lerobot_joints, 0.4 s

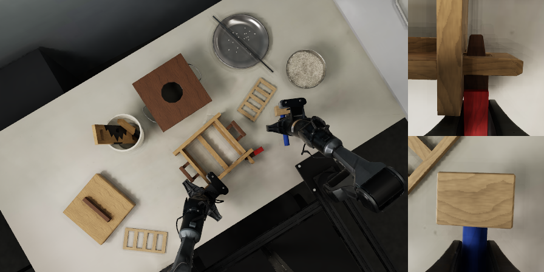R joints 8 85 -30 0 23 31, 252 -273 47, 29 0 -96, -40 -91 -12, 16. L joints -39 94 -44 -10 38 40, 179 82 38, 3 -14 -99, -98 -20 0, 16. Camera 247 52 1331, 8 -5 -100, -52 -86 0
{"right_j1.pos": 7.7, "right_j2.pos": 84.8, "right_j3.pos": -29.6, "right_j4.pos": 0.2, "right_j5.pos": 23.4, "right_j6.pos": 31.0, "right_grip.pos": 17, "left_j1.pos": -38.9, "left_j2.pos": 93.8, "left_j3.pos": -43.9, "left_j4.pos": -9.7, "left_j5.pos": 37.8, "left_j6.pos": 39.5, "left_grip.pos": 16}

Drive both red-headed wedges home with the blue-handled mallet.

{"right_j1.pos": 11.0, "right_j2.pos": 80.6, "right_j3.pos": -29.0, "right_j4.pos": 4.8, "right_j5.pos": 29.7, "right_j6.pos": 20.2, "right_grip.pos": 1, "left_j1.pos": -38.7, "left_j2.pos": 94.0, "left_j3.pos": -44.4, "left_j4.pos": -9.9, "left_j5.pos": 38.6, "left_j6.pos": 40.2, "left_grip.pos": 34}
